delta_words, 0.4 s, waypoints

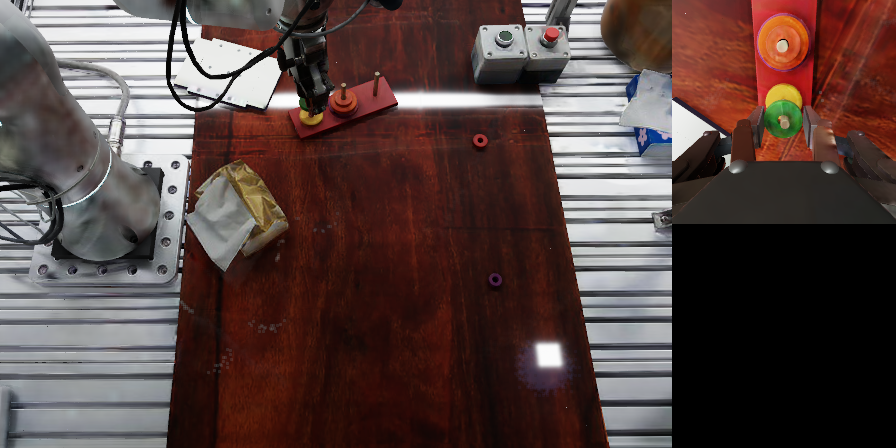R -45 784 537, 1 100 1, 39 0 -92, 35. Camera 847, 0 93 38, 100 0 0

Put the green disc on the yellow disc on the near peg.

R left 4 down 13 near 3 tipaway 0 close 35
